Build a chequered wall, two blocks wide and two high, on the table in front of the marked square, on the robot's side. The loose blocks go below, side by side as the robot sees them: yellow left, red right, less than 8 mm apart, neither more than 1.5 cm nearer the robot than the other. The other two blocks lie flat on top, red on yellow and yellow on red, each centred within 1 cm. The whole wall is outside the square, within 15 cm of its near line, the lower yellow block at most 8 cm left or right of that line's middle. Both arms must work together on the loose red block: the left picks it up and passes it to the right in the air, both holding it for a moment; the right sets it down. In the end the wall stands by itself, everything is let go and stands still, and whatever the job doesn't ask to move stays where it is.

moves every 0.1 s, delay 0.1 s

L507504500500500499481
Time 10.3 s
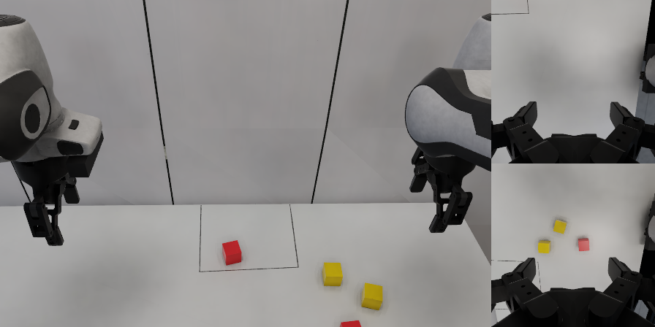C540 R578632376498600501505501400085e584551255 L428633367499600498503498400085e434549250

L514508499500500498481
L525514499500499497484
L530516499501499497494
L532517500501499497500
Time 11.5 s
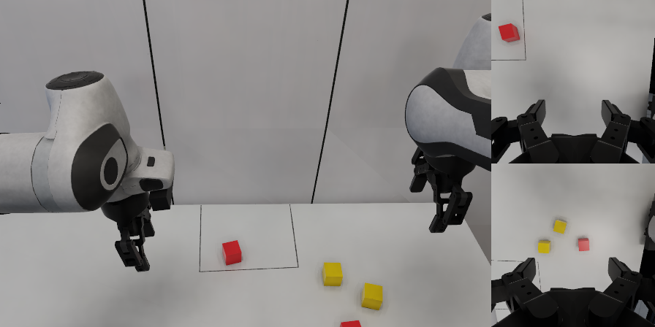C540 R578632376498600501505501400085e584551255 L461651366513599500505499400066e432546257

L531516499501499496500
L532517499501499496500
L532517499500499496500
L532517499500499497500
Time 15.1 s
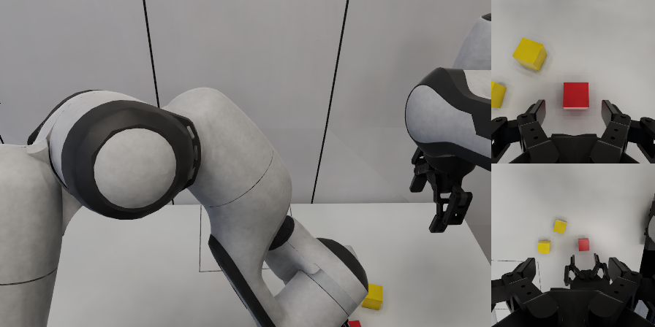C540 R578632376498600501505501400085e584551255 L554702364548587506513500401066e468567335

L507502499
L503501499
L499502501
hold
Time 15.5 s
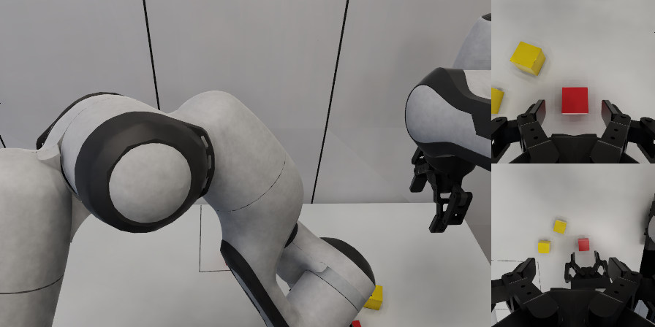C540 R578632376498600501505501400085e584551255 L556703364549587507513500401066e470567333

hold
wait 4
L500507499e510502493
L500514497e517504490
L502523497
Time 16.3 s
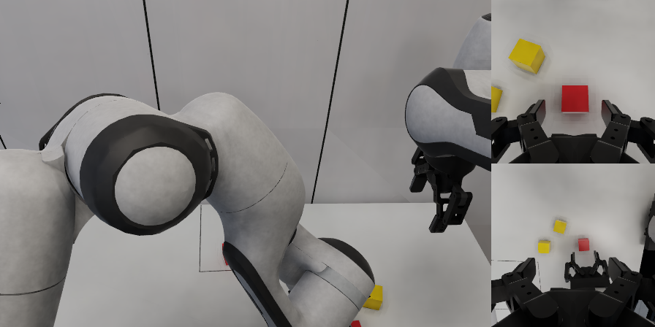C540 R578632376498600501505501400085e584551255 L556705364549587506513499401066e472568333

L502528499
L500526502
L500520503
L500507502501499499460
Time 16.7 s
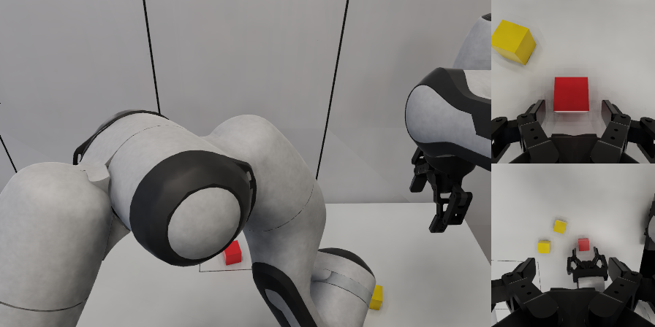C540 R578632376498600501505501400085e584551255 L556715363549587506513499401066e480573330

L500502501501499499460
L500499500500500500460
L500498501500500500460
L499499502500500500460
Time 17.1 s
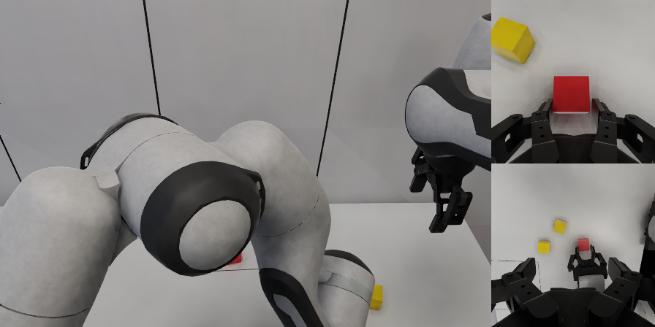C540 R578632376498600501505501400085e584551255 L557716363549587507513500401041e482574329

L499500500500500500463
L499493500500500500463
L499485500500500500463
R494505502500500501481 L499472500
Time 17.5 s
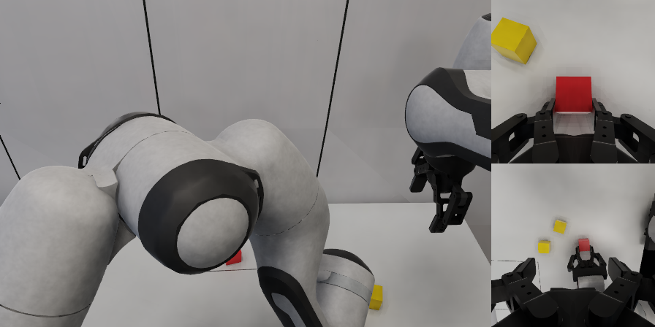C540 R578632376498600501505501400085e584551256 L556715363549587507513500401037e480573329

R488510503500500502481 L498466501
R479517506500500504485 L489469504
R474520507499500505495 L482475507
R473522508499500506500 L474485510499501500490
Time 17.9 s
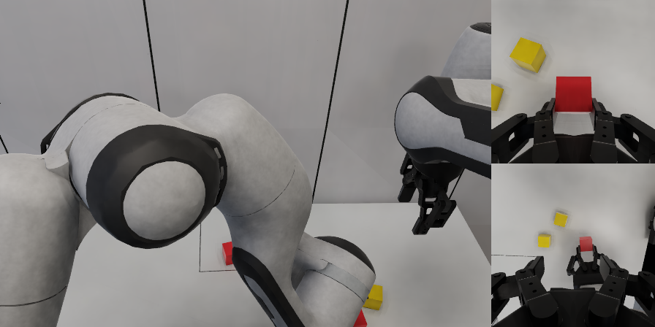C540 R571638377493600501505501400066e585550259 L553702365549587507514501401037e471565330

R474521508500500505500 L472491511500502500490
R474521508500501505500 L470496511
R473521506500501505500 L470495511500502500490
R473521507500500506500 L471495512
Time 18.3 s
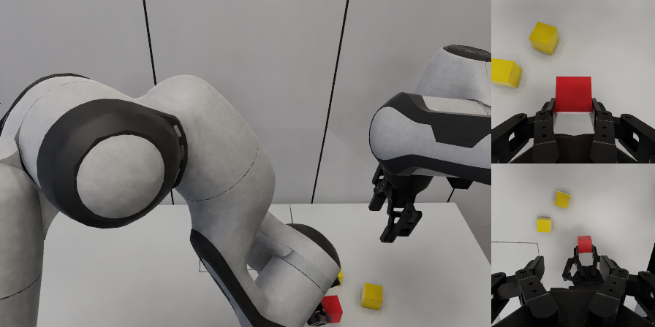C540 R561645379487599500505501400066e586547265 L542700369549587506512501401037e463560329

R474521508500500506500 L470495512
R474521508499500505500 L471496512500502499490
R473521508499500505500 L471495512
R473521508500500505500 L470495513
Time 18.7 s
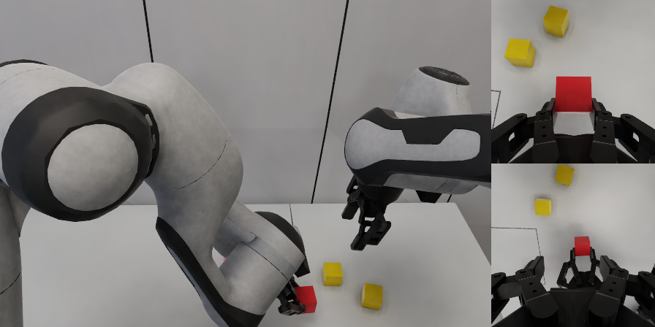C540 R549655382478598499504500400066e585544276 L527698374550587505510500400037e456556327

R473520508500500506500 L470495513500502500490
R474521507500500506500 L471496512
R473521507500500506500 L470496512
R473521508500500505500 L470495512499502500490
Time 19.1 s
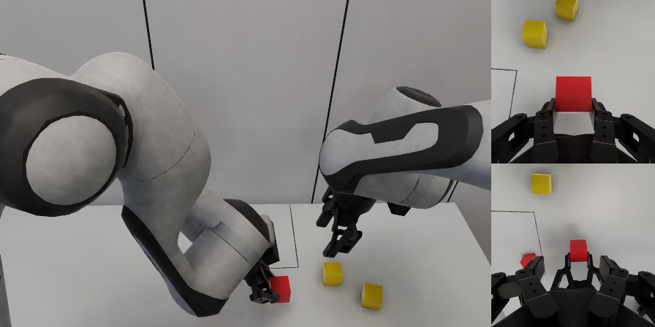C540 R539663384471596499504500400066e584543286 L516697379550587505508501400037e451553325

R473521508500500505500 L471495512
R473521509500500505500 L470495513
R474520508500500506500 L470496512500501500490
R473520508499500506500 L471496511500502500490
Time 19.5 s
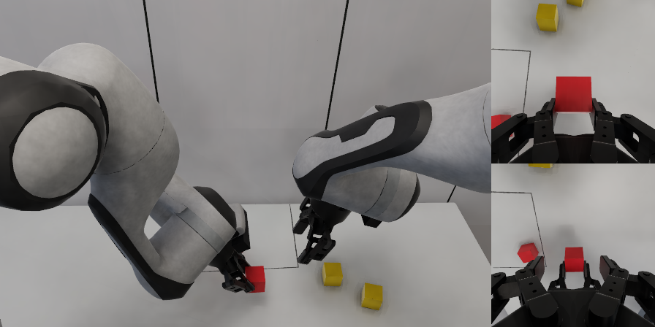C540 R527672387464593499504500400066e578543300 L501696385550587503507500400037e446551323

R473521508499500506500 L470496512500502500490
R473521508500500505500 L476496510
R475519507501500505500 L483497507
R484511504500500503500 L492498503500502500490
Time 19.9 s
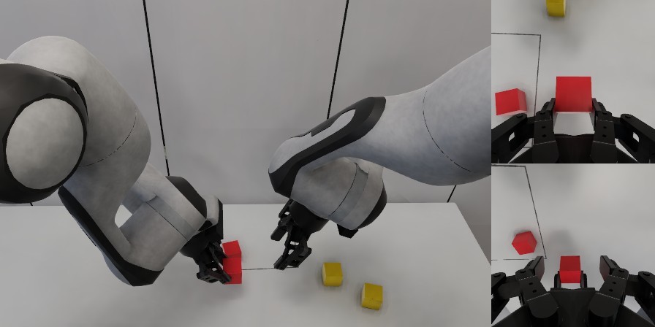C540 R517680389458591498504499400066e573545310 L492695388550587502505500400037e443550322

R486507504500500503500 L497499501
R485504503500500503500
R482506502500500503500
R487507501500500502500
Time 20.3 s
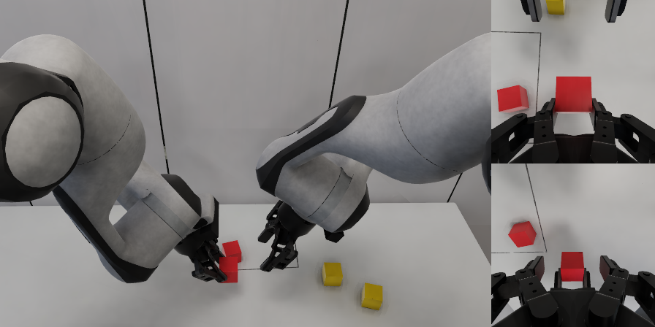C540 R510683390453588497504499400066e569547315 L490694389550587502504500400037e442549322

R492504502
R493502501500500502500
R492501501
R491502500
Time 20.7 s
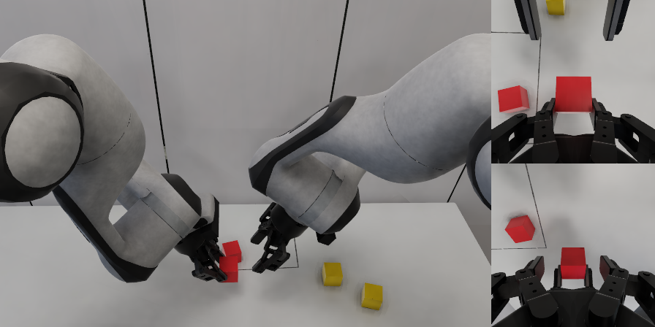C540 R507684391451587498504500400066e568548317 L490694389550587502504500400037e442549322

R492502500500500501500
R492502501
R495502501
R497502501
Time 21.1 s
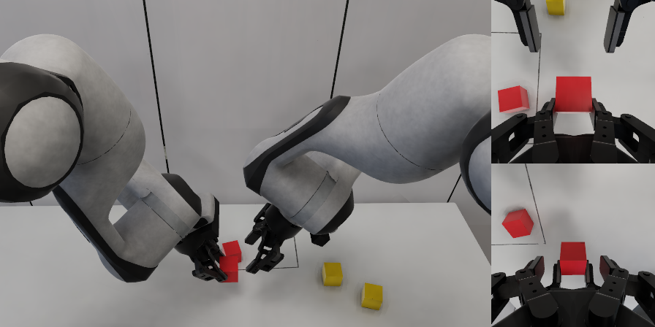C540 R504684391450587498504500400066e567548318 L490694389550587502504500400037e442549322

hold
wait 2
R496506499
R492511499
R488517499
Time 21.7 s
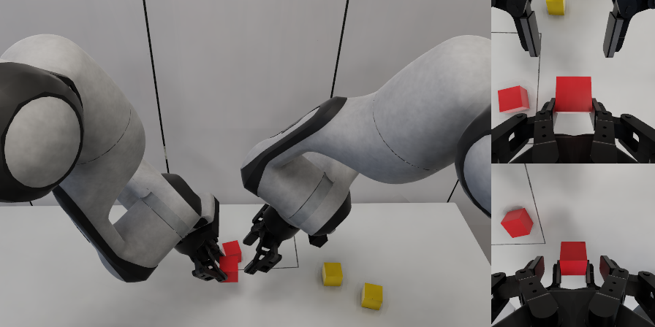C540 R503685390450587498504499400066e566549319 L490694389550587502504500400037e442549322

R486520500
R489517500
R492514500
R496505501500499501460
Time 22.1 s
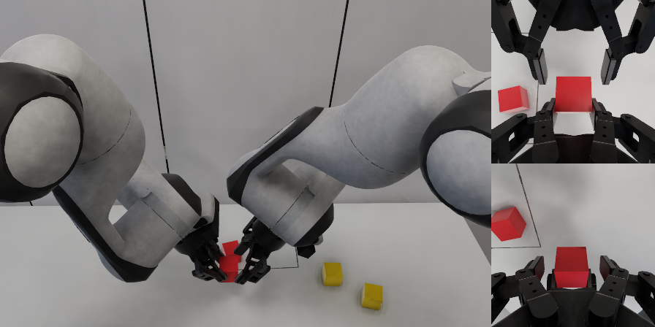C540 R498693390451587498504499400066e561552325 L490694389550587502504500400037e442549322

R498502501500499501460
R500500501500500500460
R501500500500500500460
R500500500500500500460
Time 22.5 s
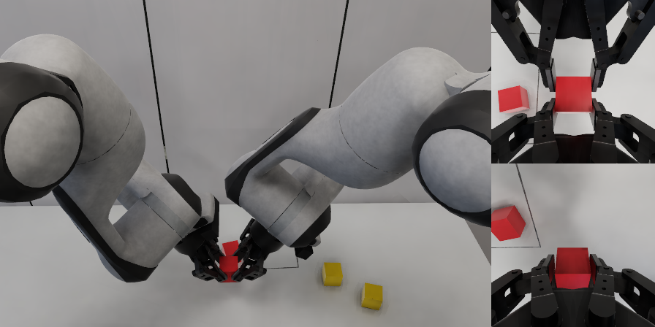C540 R497694390450587497504499400038e560553326 L490694389550587502504500400037e442549322

R500501500500500500463
R500501500500500500463
R501500500500500500463
hold
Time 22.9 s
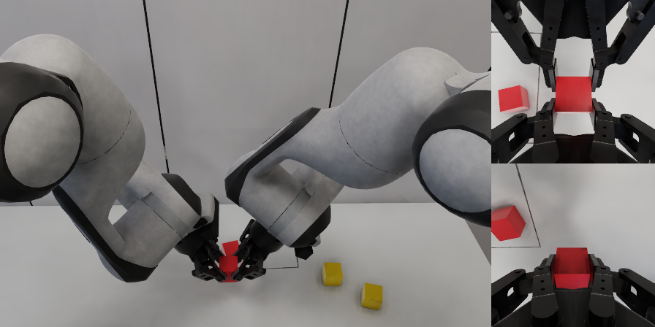C540 R497694390450587497504499400038e560553326 L490694389550587502504500400037e442549322

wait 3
L501500500500500500529
L500500500500500500529
L500499500500500500529
L498500501501499500521
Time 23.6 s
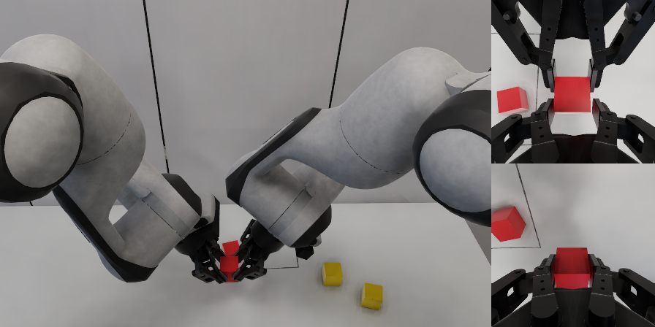C540 R498694390450587497504500400038e561553326 L491694389550587501503500400049e442549322

R504503500 L494495501500499500512
R511506500 L490490500
R523511501 L484483504500500501500
R528512501 L481481507500499502500
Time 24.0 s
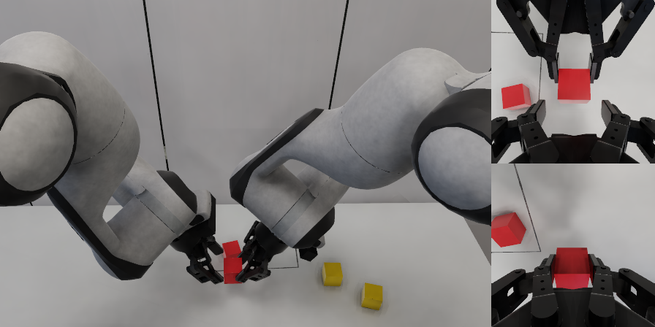C540 R501696390451587497504500400038e561553327 L488691389550587502504500400066e441548320

R529513501 L484490516498496508500
R527513500 L488498523498494514500
R522511500 L492504530498494517500
R517508501 L493506530498493515500
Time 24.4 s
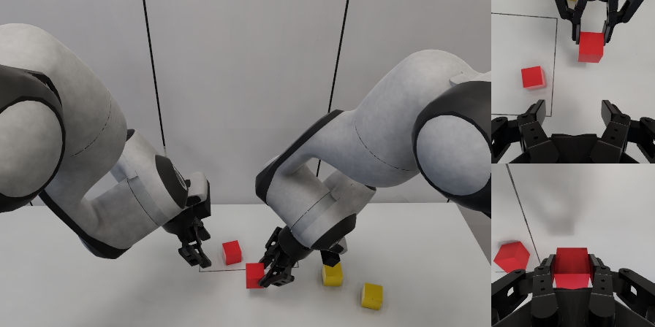C540 R513701391450587497504499400038e563554330 L482687396538593503510499401066e441547317

R507503501 L489506531497493515500
L491505530498494514500
R498499499 L496503519498497510500
L497502515499497508500
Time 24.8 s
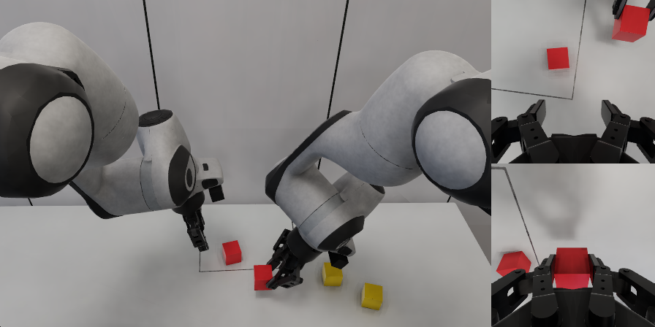C540 R516703391450587497505499400038e564555331 L478689408519598502519499402066e443550324

L495502513499496507500
L496502516499497507500
L497503513499498506500
L497503510499498505500
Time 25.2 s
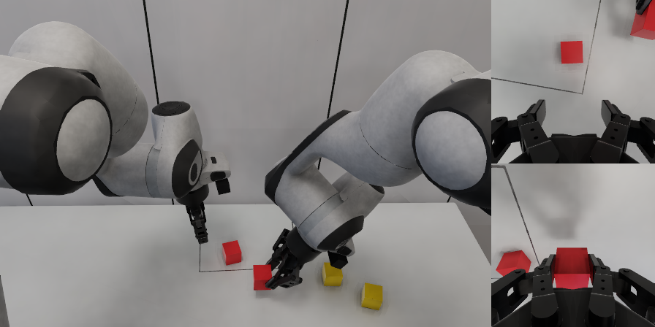C540 R516703391450587497504499400038e564554331 L476690414508600501524499403066e446553327

L498502507500498504500
L498501507500499504500
L497501508500499504500
L498501508499498504500
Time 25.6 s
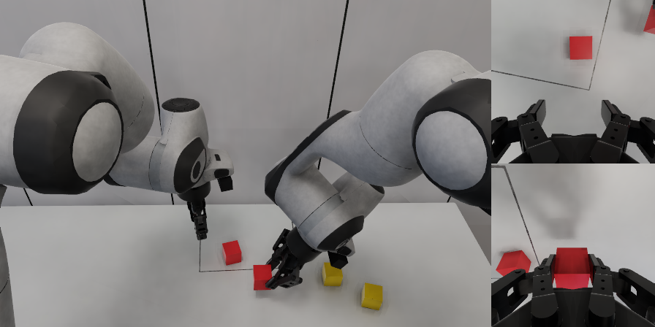C540 R516702391450587497504499400038e564554331 L475690416503600501526500403066e447554329

L499502507499498503500
L500502504
L500501502
hold
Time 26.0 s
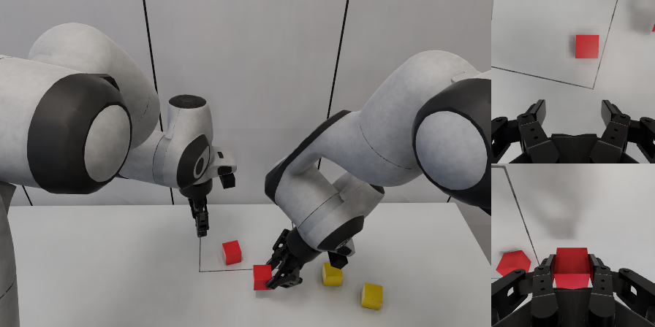C540 R516702391450587497504499400038e564554331 L475691418500600500528500404066e448555330

hold
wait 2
R500506500 L507505500
R500511500 L514510499
R500521501 L525517499
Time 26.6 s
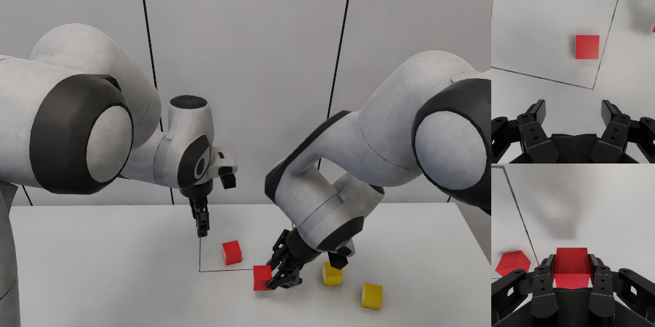C540 R516704390450587497504499400038e563556333 L477692418500600499528499404066e450557332

R500527502 L529519500
R500525502 L531520500
R500520502 L530519499
R499511503 L525515499
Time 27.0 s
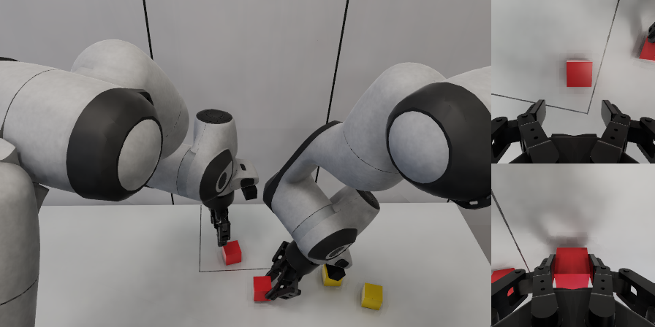C540 R516714390450587497504499400038e561560339 L490700417500600500527500404066e456561335

R500508502 L520512500
R500505501500500500529 L509506501
R500503501500500500529 L503502501
R499501502500500500529
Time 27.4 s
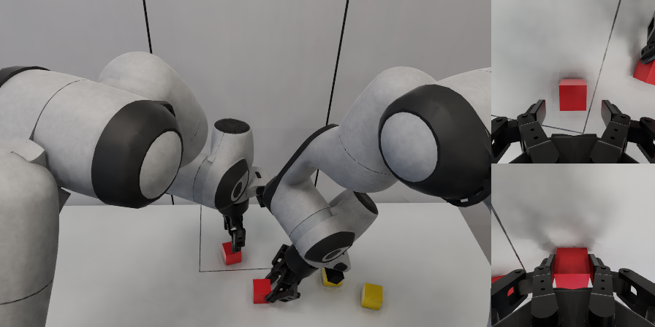C540 R516715390450587497504499400042e560562341 L495704417499600500528500404066e459564337

R500501501500500500520
R500494501500500499511
R501486500
R501473500
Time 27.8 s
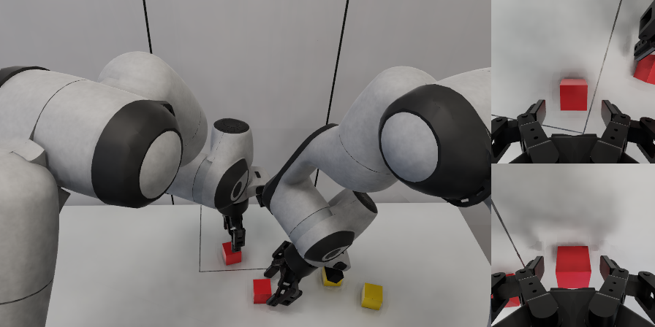C540 R516713391451587497504499400066e561560338 L495703417500600500528500404066e459564338

R502467499
R513472498499501498500
R523479497499503495500
R532491495498504492500
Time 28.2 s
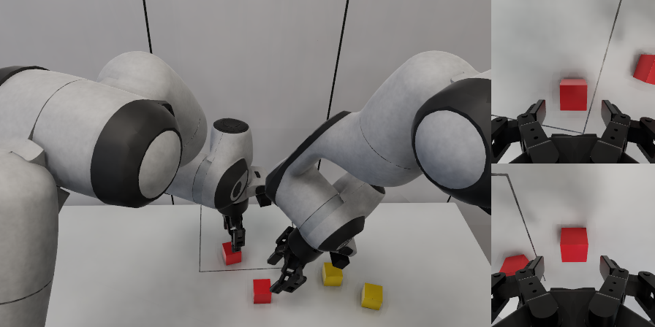C540 R519702391453588498503499400066e565554331 L495703417500600500528500404066e459564337

R533497496499504491500
R533502496499504491500
R534502497499504492500
R533500497498504492500
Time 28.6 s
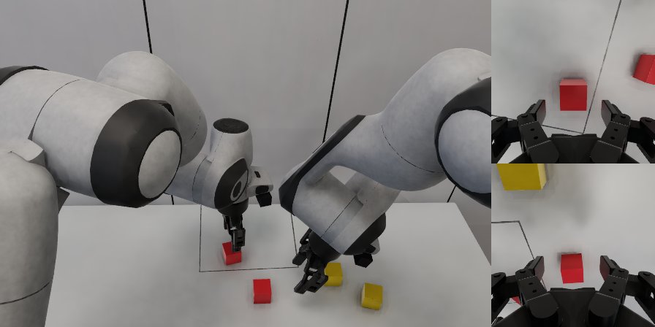C540 R533701390464593500496498400066e568551326 L495703417500600500528500404066e459564337

R534500497498504491500
R534501497499504491500
R533501497499504491500
R534501497499504492500
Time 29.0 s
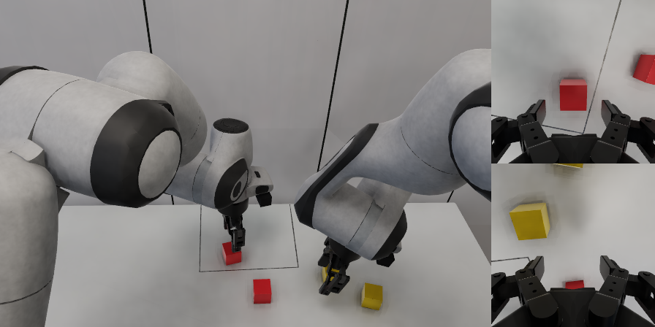C540 R548702389475597500489497401066e570550324 L495703417500600500528500404066e459564337

R534501497499504492500
R534501496499504491500
R531501496499504491500
R519500498499503495500
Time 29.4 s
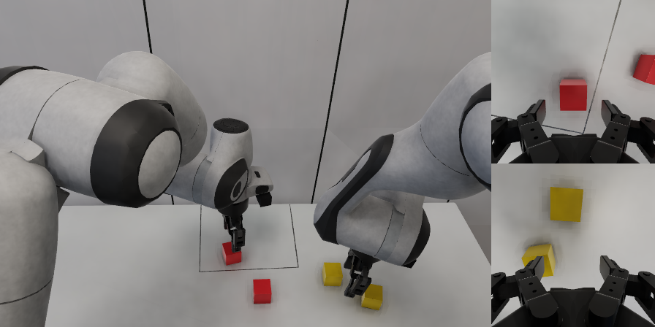C540 R562703388487599500483498402066e573549323 L495703417500600500528500404066e459564337

R516500499499502496500
R516500499499502496500
R517500498499502496500
R513500498500502497500
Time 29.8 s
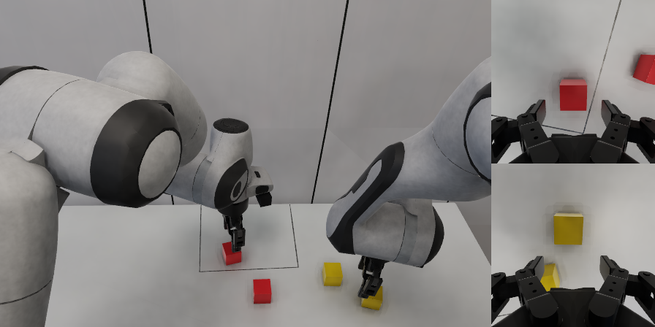C540 R569703388494600500479498402066e574549322 L495703417500600500528500404066e459564337

R509500500
R507500499500501498500
R508500499499501498500
R508500499499501497500
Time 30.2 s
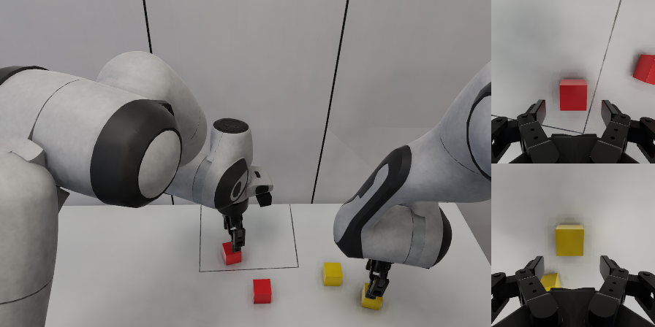C540 R573703388497600500477499403066e575548322 L495703417500600500528500404066e459564337

R507500499
R507500499500500498500
R506500499
R503500500
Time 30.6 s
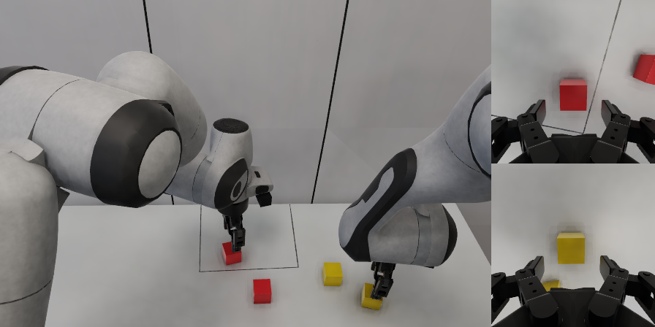C540 R576703388499600499476499403066e575548322 L495703417500600500528500404066e459564337

hold
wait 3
R501508500 L499508500
R501516500 L499516500
R501528500 L500528500
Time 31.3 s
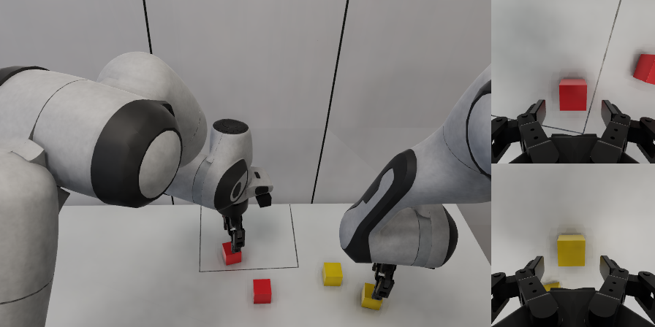C540 R576705387500600499476499403066e574550326 L494706417500600500528500404066e460566339

R500534501 L501534501
R500529502 L502529502
R500522502 L501522503
R499509502500500500460 L501509502500500500460
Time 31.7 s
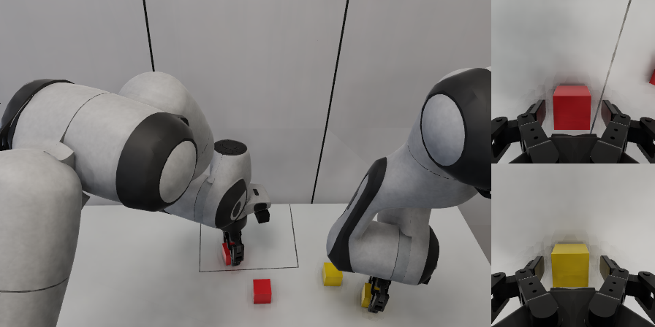C540 R577717387500600499476499403066e571556336 L494718417500600500528500404066e462572343

R499503500500500500460 L501502501500500500460
R499501500500500500460 L501500501500500500460
R500501500500500500460 L501500501500500500460
R501501500500500500460 L500501500500500500460
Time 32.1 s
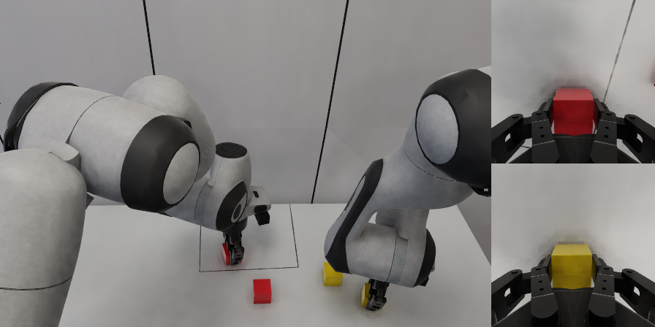C540 R576718388500600499476499403038e571557338 L495718417500600500528500404037e462573344

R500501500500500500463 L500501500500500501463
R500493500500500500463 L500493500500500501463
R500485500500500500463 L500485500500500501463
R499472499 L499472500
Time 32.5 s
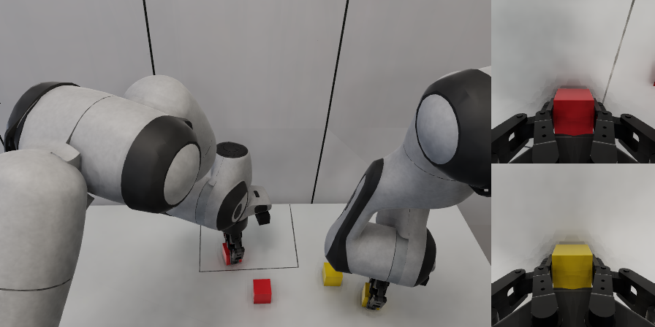C540 R577716388500600500476500403038e571555335 L495716417500600500528500404037e462571342

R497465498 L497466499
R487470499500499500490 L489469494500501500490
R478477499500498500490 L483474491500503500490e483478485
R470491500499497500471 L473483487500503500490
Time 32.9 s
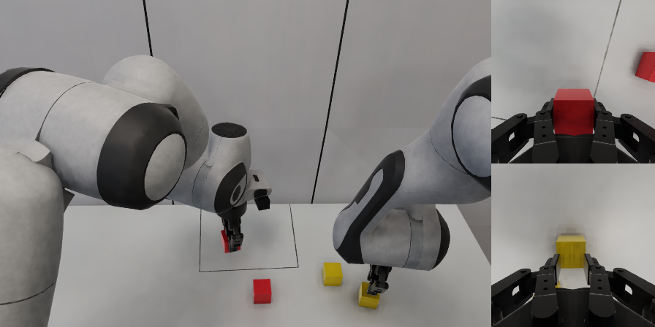C540 R573704388500600500477500403024e572550324 L493705416500600500526500404037e459564337

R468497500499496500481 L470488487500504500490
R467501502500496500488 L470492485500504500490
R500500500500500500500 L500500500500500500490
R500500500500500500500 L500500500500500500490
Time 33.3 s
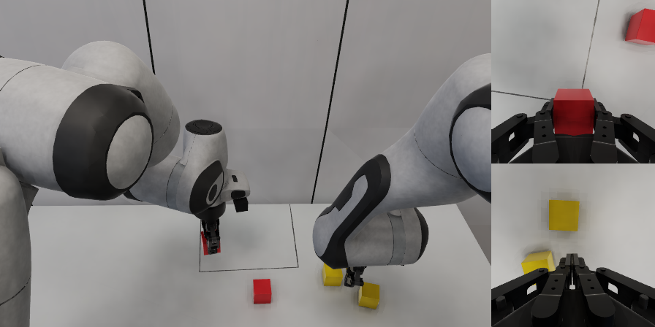C540 R560703388499600500482499402001e570549322 L482700411500600499522499403037e453558333

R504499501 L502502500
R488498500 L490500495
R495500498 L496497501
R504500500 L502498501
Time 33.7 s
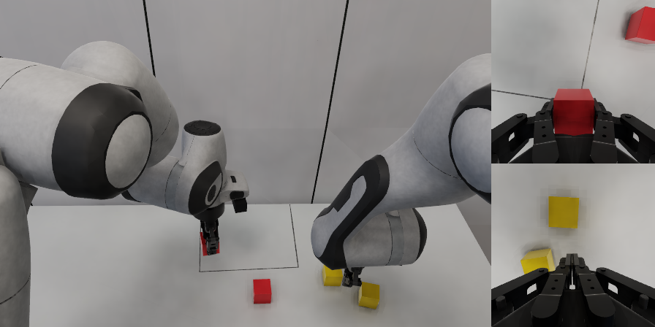C540 R560703388499600500482500402001e570549322 L482701411500600499522499402037e452558333

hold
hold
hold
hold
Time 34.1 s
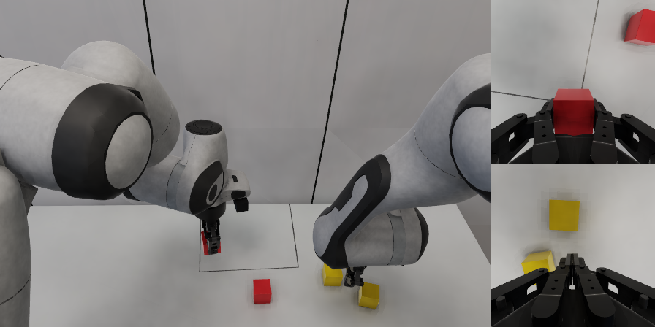C540 R561703388499600500482500402001e570549322 L482700411500600499522499402037e453558333

hold
hold
R500500500500500500540 L493498497
R500500500500500500540 L486497493500502500490
R507501500500501500540 L475494487500504500490
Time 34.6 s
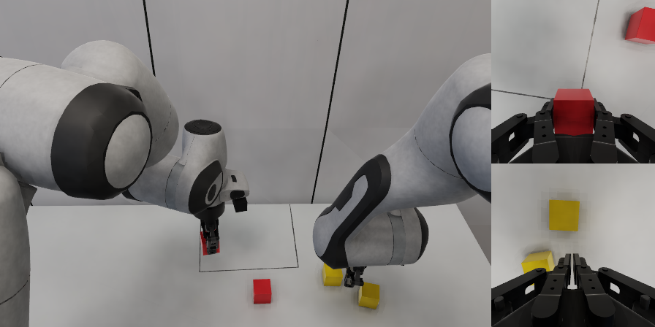C540 R561703388499600500482499402010e570549322 L481700410500600499522499402037e452557332

R513502500500502500540 L471492485501504499490
R524504499500502500540 L470491484501504499490
R529505500500502500533 L471492484501504500490
R527511500500503499524 L472492484500504500490
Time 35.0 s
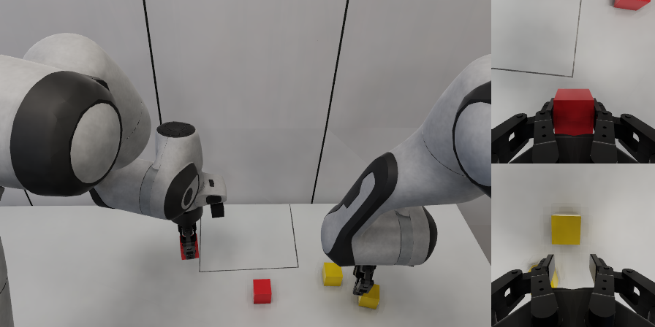C540 R569704388500600499479499402052e571550324 L467697404500600499515499401037e446552326

R522517500500502499514 L471492485500505500490
R509526500500501500505 L470492485501505499490
R502530501 L470492485501504499490
R498525502 L471492484501504500490
